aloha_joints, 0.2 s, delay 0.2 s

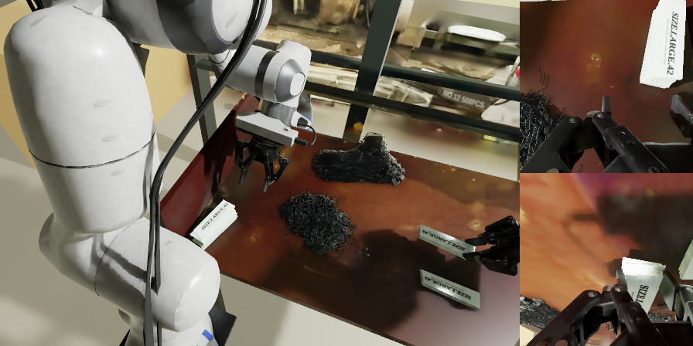R joints 72 -35 -103 -154 -3 150 -110, 388 -294 66, 9 55 -83, -99 14 -2, 37. L joints -4 11 -1 -133 2 110 -4, 359 229 97, -55 9 -83, 8 99 6, 59. Camera -119 12 731, 61 25 -75, 37 -93 -1
[-0.073, 0.196, -0.019, -2.315, 0.035, 1.929, -0.071, 0.68, 1.261, -0.604, -1.795, -2.684, -0.046, 2.623, -1.927, 0.42]

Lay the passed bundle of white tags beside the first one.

[-0.046, 0.069, 0.002, -2.510, 0.132, 2.031, 0.080, 0.67, 1.232, -0.607, -1.864, -2.680, -0.077, 2.583, -1.983, 0.01]
